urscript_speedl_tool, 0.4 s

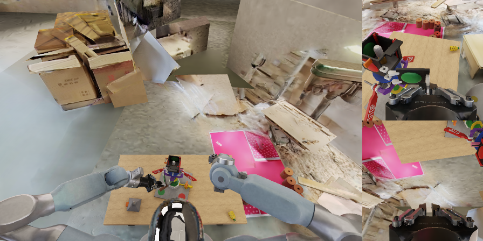R 198 777 481, 14 70 70, -98 2 18, 12. L -79 999 419, 67 72 19, 24 2 -97, 7. Camera 1676, 2 74 68, 100 -2 0

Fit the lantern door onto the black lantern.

speedl(in_tool([0.000, 0.000, 0.000, 0.00, 0.00, 0.00]), a=5) # right
rq_move(225) # right
speedl(in_tool([0.028, -0.017, 0.021, -0.01, 0.04, -0.10]), a=5) # left
rq_move(255) # left
